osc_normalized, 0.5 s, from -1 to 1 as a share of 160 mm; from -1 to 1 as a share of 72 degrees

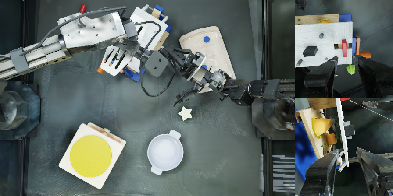R 179 -66 143, 51 86 -1, 11 -5 99, 30. L 156 55 198, 0 0 -100, -85 52 0, 25. Camera -7 -7 856, 6 0 -100, 0 -100 0

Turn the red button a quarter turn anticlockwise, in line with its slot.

[0.001, -0.001, -0.007, 0.000, 0.000, 0.000, 0.05, 0.000, 0.000, 0.002, 0.000, 0.000, 0.000, 0.21]
